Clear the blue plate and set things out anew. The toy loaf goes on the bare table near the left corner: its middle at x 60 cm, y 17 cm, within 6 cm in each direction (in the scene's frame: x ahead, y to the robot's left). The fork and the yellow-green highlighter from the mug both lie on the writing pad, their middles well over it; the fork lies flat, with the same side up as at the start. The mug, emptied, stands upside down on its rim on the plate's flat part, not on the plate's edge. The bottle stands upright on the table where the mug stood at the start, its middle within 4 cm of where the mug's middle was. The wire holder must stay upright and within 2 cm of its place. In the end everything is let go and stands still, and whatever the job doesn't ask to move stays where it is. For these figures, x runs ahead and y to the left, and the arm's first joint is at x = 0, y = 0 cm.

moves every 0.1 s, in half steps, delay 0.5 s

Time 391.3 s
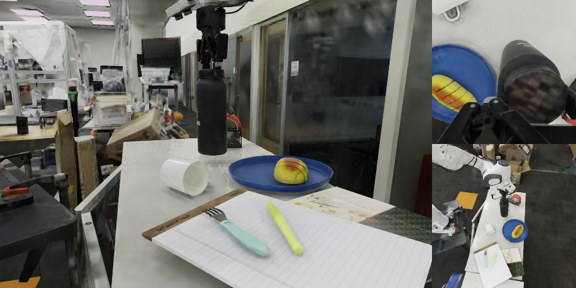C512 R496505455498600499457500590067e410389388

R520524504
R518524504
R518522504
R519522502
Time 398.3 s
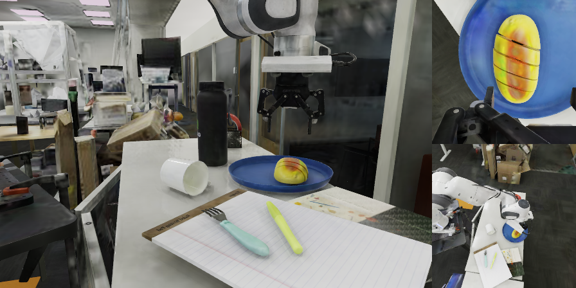C512 R543539429500600505404499526088e444422382

R525532502503496497500
R525534502503494497500
R523534502503494497500
R523530502503494497500
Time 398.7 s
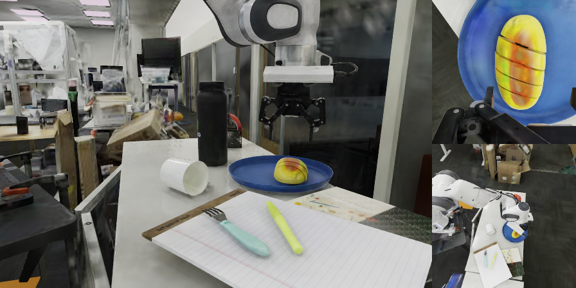C512 R544543429500600505404499527088e445424382

R521524503503496497500
R521520503504496495500
R521518503504496495500
R519518502503496497500
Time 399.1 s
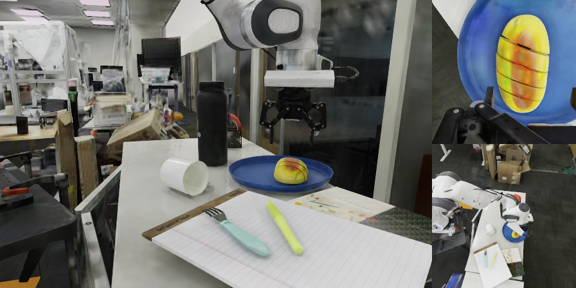C512 R545545429500600505404498526088e446426383

R515516500
R513512501
R507506503
R503502503
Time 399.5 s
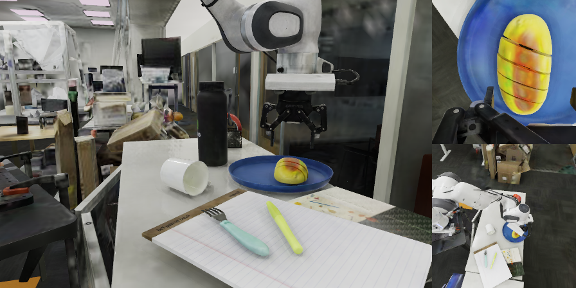C512 R546546429501600506403499526088e447428383

hold
R497496503
R497496503
R495496502
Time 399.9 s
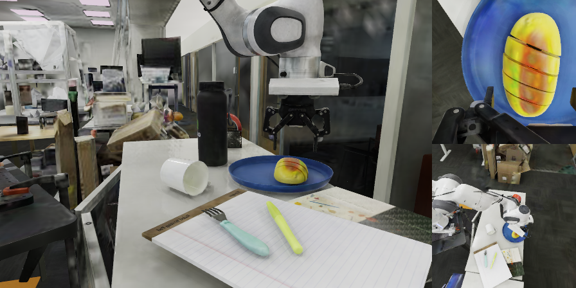C512 R548549429501600506403500524088e447430383

R495496502
R495498502
R495498502
R496498500
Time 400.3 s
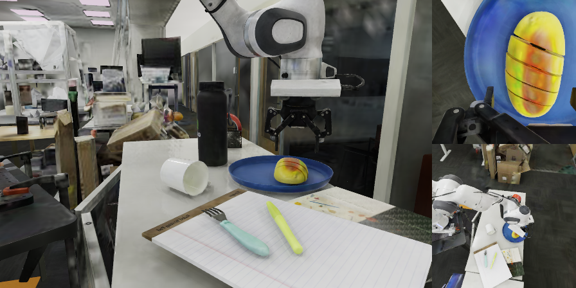C512 R548549429502600506403500524088e448430383

R496498500
R496498500
R496498498
R496498498
R496498498
R496498498
R496498498
R496498498
R495508498
R495520498
R493530497500498500500
R495538496
R500544496
R504550495
R505552493
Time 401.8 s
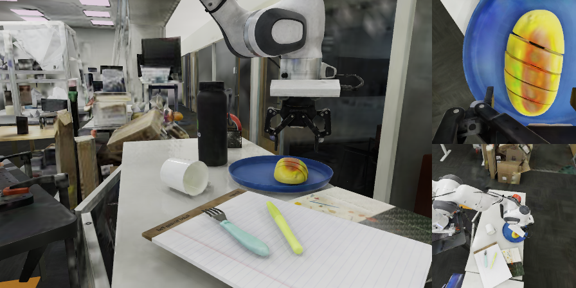C512 R547549429501600507403499525088e448430383

R507552494
R507552494
R509550495
R511540496
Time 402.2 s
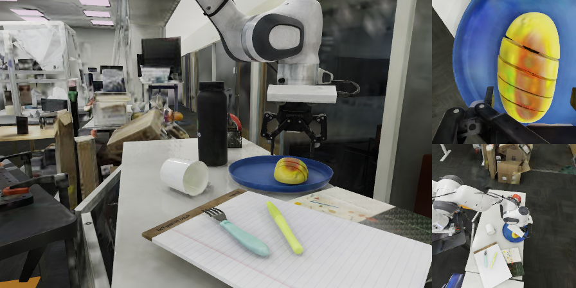C512 R545553429500600507403498524088e448431383

R512528497
R514518498
R514514498
R514510498498498495460
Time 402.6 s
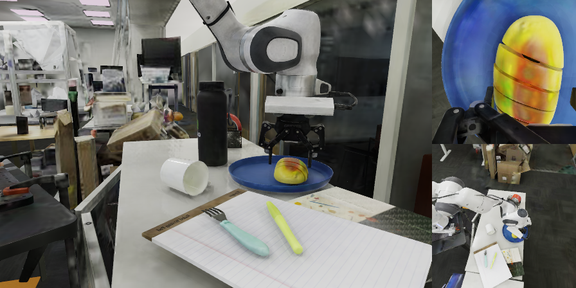C512 R544559429499600507403498524088e449434383

R514510498498498495460
R512506497497498497460
R510504498497498497460
R507506499499500497460
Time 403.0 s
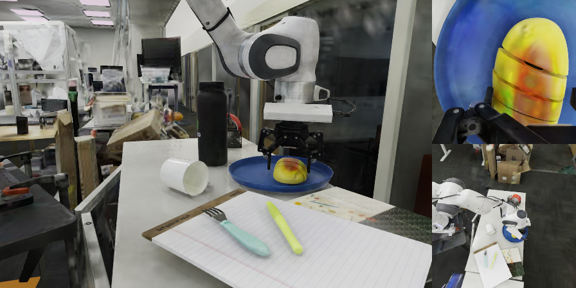C512 R544561428499600507403497524088e449435383

R507506499499500497460
R505492498498500499460
R505478498
R505448498
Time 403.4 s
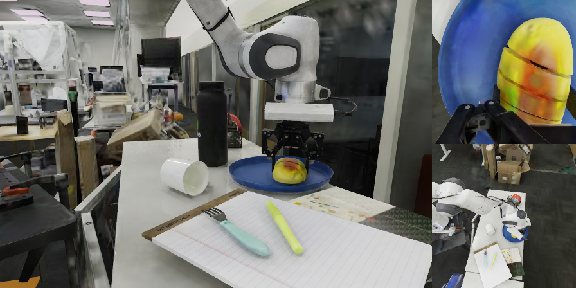C512 R545561428500600508403499524074e449435383

R503420497
R499414497
R491420496
R482444496
R476468496
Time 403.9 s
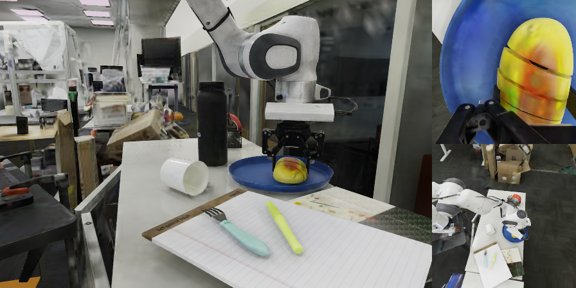C512 R546560428501600508403499524074e449434383

R473484497499500506490
R475490498499500506490
R477488497
R479486497
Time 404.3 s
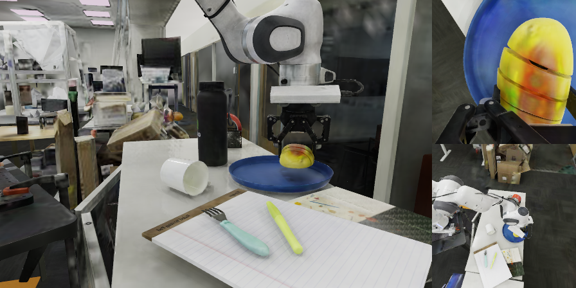C512 R549550429504600507403502523074e448431383

R482484496
R486486496
R493490497
R496496498
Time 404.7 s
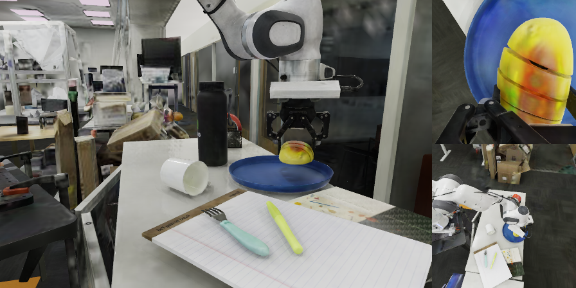C512 R548550428503600507403501523074e447429383

hold
R501506503
R503504503
R503504503
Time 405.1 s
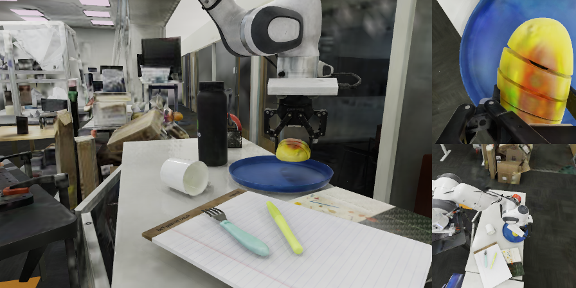C512 R546548428501600507403500523074e447428382

R505502504
R505502502
R505502502
R505502502
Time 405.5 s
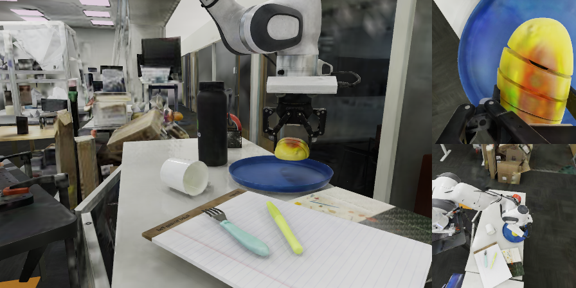C512 R545547428501600507403499523074e447427382

R505502502
R505502502
R505502502
R505502502
R505502502
R505502502
R504504502
R504504502
R501504503
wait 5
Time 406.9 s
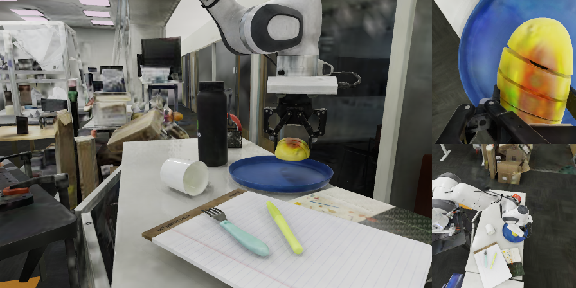C512 R545548428501600507403499523074e447427382

hold
R487494490
R474490484
R448482470500498500490
R423472457500496500490
R403460448500494500490
R390452442499492502490
R382448441499490502490
R377448441499488502490
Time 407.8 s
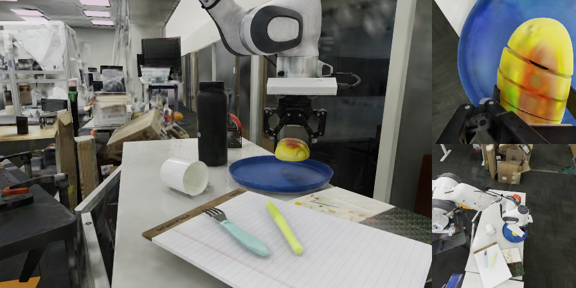C512 R545548428501600507403500523074e446425381

R395456451500490500490
R394458453500490500490
R391458454500488500490
R386456452500488500490
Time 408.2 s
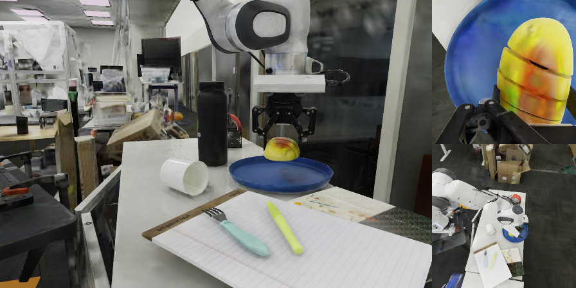C512 R535545422501600507403500523074e442417378

R401460456500488500490
R397460461499488497490
R393460466499488497490
R382462470499488497490
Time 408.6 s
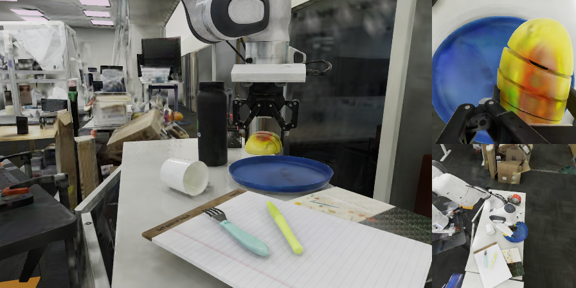C512 R524541417501600507402499521074e435406374

R398464472499488497490
R396466478499488497490
R393468485499488497490
R384470490499486497490
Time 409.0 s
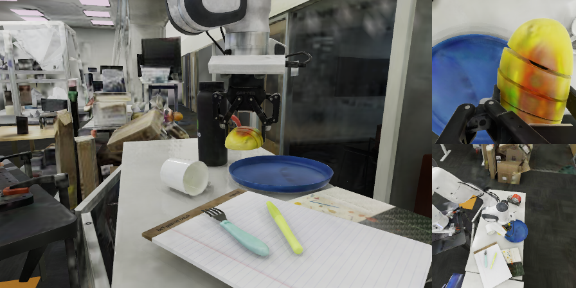C512 R513537412500600507402499519074e427398372

R401472491499488497490
R400474497497488497490
R402476505497488497490
R394478512497488497490
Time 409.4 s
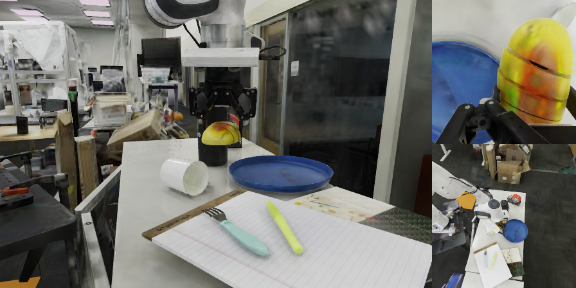C512 R500535411500600508401499516074e419392372

R411482509497488497490
R413484514498488495490
R414486521498488495490
R407488531498488495490
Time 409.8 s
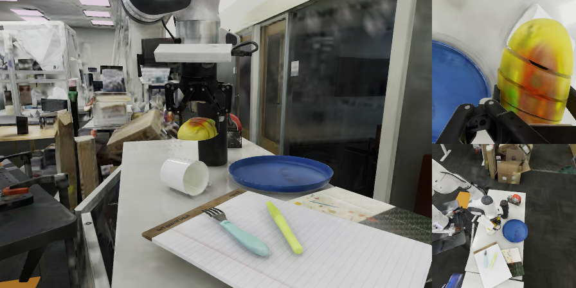C512 R488533414499600508401498513074e411387373

R421488524497488497490
R425490530496490494490
R431492537496490494490
R428496549496492494490
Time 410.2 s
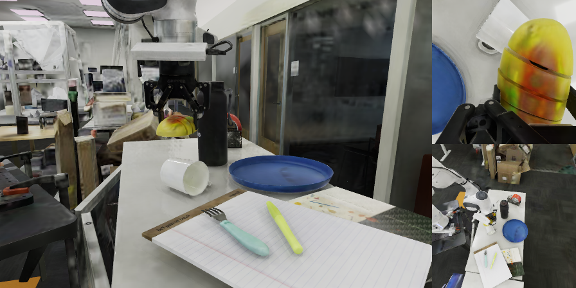C512 R476532418499600508401498511074e405384376

R438498540497494497490
R447500546497494497490
R455504552498494495490
R456508564498492495490
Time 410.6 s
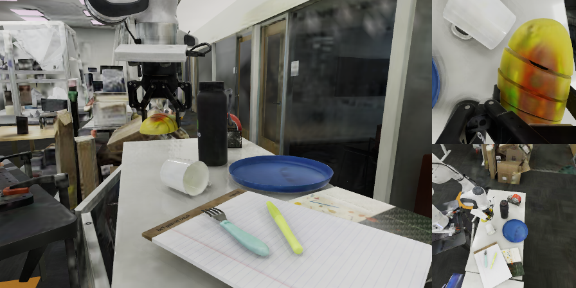C512 R466532425498600508400498506074e400382378

R462510555497492497490
R470516563497492497490
R481518573499492497490
R487522584499492497490
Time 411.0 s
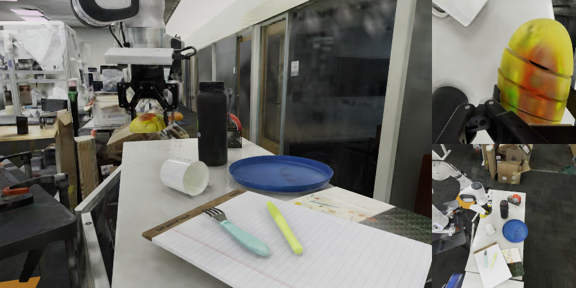C512 R458533435498600508400498504074e399382381

R491522570498494499490
R495526575498494499490
R499526576498492499490
R499528585498492499490
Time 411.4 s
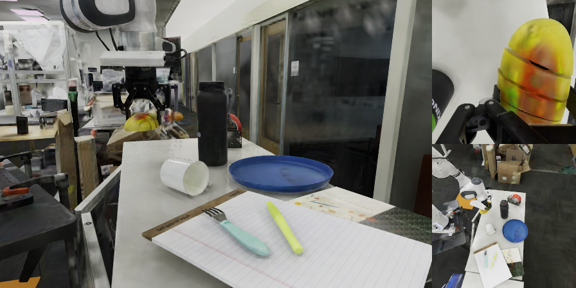C512 R453534444499600507400499501074e400383384

R500524570498492499490
R499526572498492499490
R499528572496492500490
R499528581496492500490
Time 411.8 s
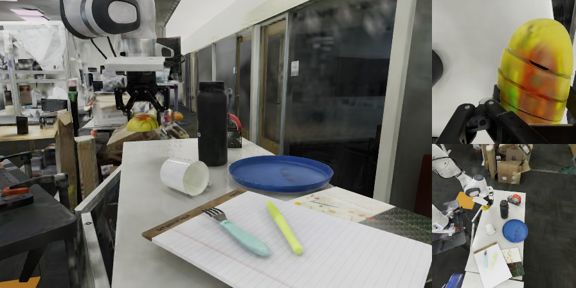C512 R451537456499600508400500499074e406387388

R499524567494494499490
R500524570495492498490
R501526572495492498490
R502528580495492498490
